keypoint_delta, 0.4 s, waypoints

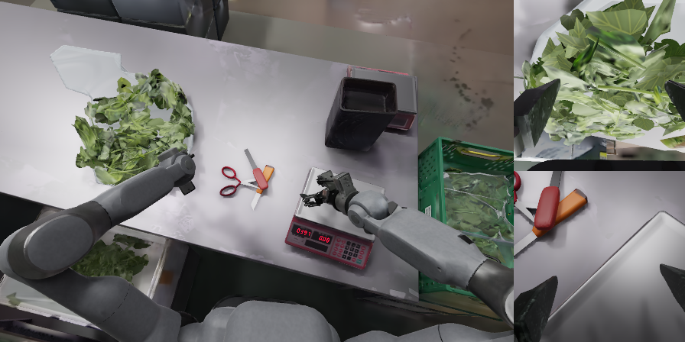R 193 914 372, -31 80 51, 86 1 51, 88. L -328 915 485, -36 79 50, -82 0 -58, 88. Camera 1076, 0 90 44, 100 0 0

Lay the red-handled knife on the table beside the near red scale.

R356512568515511508536508486 L500500500496500497504501502
